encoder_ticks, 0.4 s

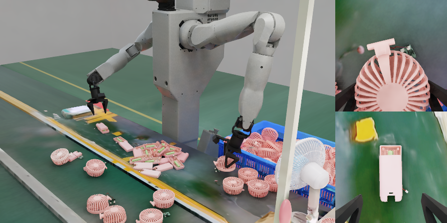R joints 5 -64 21 110 0 -19 62, 401 -295 106, 3 45 -89, 100 -4 1, 73. L joints 11 109 -89 -112 54 -9 6, 122 570 75, 26 -22 -94, -62 -79 1, 84. Torso joints -275. Base. Head 21 62. Camera 1190 1745 895, -50 -79 -34, -85 53 0
2107,1325,2289,3299,2050,1830,2755,73,2171,3293,1035,779,2661,1943,2118,84,-275,0,0,2048,2283,2755

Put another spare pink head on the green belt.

2107,1325,2289,3299,2050,1830,2755,73,2151,3332,1077,756,2682,1947,2129,43,-275,0,0,2046,2283,2755
